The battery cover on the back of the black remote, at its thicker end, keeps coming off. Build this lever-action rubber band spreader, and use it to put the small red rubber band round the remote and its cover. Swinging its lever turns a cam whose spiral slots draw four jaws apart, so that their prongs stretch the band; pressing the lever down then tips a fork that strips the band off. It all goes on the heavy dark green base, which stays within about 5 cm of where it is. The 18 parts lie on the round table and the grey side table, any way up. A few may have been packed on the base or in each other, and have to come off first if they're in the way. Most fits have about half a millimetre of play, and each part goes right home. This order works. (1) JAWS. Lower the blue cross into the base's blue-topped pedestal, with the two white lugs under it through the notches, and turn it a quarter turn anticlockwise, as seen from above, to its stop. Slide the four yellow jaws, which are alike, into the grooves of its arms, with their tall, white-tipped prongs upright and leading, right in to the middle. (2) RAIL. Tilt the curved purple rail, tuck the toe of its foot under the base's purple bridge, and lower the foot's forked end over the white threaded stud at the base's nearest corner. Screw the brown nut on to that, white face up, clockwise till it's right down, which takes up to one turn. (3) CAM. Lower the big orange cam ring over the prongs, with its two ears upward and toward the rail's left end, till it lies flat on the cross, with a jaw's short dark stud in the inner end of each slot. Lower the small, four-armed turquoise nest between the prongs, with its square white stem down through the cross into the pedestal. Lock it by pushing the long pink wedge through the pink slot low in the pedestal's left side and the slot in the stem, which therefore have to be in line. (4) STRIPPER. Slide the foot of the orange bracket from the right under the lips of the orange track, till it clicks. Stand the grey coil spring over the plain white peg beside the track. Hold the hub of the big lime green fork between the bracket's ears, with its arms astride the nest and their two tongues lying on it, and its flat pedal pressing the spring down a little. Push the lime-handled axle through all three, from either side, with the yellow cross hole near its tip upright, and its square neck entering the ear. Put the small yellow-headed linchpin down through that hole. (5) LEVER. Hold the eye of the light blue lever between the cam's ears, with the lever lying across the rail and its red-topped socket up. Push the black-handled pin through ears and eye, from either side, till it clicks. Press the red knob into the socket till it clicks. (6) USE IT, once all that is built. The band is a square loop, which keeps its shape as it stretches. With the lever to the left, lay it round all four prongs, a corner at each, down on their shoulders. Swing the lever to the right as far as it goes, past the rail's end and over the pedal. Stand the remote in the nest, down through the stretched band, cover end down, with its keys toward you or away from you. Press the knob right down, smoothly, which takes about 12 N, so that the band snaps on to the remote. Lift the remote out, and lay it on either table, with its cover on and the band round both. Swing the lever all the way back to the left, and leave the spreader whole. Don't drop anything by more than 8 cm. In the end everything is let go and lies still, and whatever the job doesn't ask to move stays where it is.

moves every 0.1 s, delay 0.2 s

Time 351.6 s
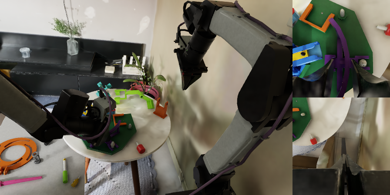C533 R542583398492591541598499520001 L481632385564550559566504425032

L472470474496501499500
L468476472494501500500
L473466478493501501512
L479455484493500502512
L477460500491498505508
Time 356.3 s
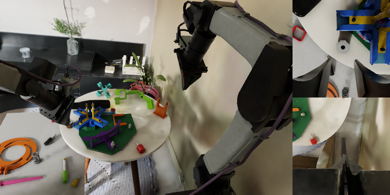C533 R542583398492591541598499520001 L440631399534578553584500446044

L511498517505501498500
L510495517506500498500
L511493518506500497500
L512491519507501497500
L513493519506501497500
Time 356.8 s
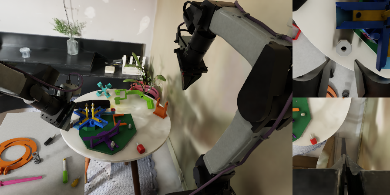C533 R542583398492591541598499520001 L440636399532580551584500446044

L514495518506501497500
L513493517506501497500
L513490516506501497500
L512489514506501497500
L512489513505501497500
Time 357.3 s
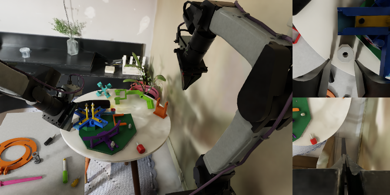C533 R542583398492591541598499520001 L440638401532580551584500446044

L512489513505501497500
L512489512505501497500
L511490510505501498500
L508494506503501498500
L504497503
